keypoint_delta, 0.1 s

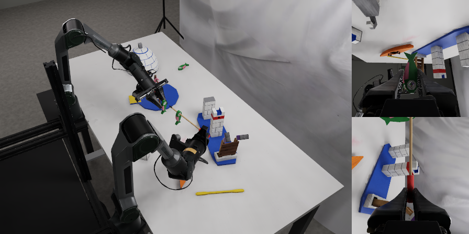R 100 849 798, 40 23 89, 26 -96 13, 11. L -61 866 999, 60 57 -57, 70 -2 71, 25. Camera 1009, 0 69 73, 100 0 0

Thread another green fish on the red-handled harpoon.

R500500500503490501497511498 L499500499491498489506497505
